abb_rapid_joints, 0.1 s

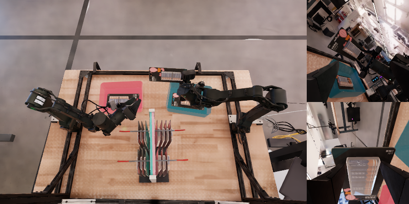R joints -12 86 50 -2 56 129, 217 -134 199, 90 26 -34, -36 2 -93, 50. L joints -13 88 30 65 -60 -43, 65 94 238, 73 -68 7, -48 -43 76, 79. Camera -312 -7 1026, 42 2 -91, 1 -100 -1
T_ROB_R: MoveAbsJ [-11.7,86.2,50.0,-2.3,56.0,129.4], vmax, fine, tool0;
T_ROB_R: g_MoveTo 50.0;
T_ROB_L: MoveAbsJ [-12.8,88.3,29.7,65.3,-60.2,-43.4], vmax, fine, tool0;
T_ROB_L: g_MoveTo 78.7;

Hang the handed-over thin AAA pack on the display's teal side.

T_ROB_R: MoveAbsJ [-11.4,87.8,50.2,2.1,57.9,126.5], vmax, fine, tool0;
T_ROB_R: g_MoveTo 7.8;
T_ROB_L: MoveAbsJ [-10.8,90.0,32.6,62.4,-61.8,-47.3], vmax, fine, tool0;
T_ROB_L: g_MoveTo 79.4;
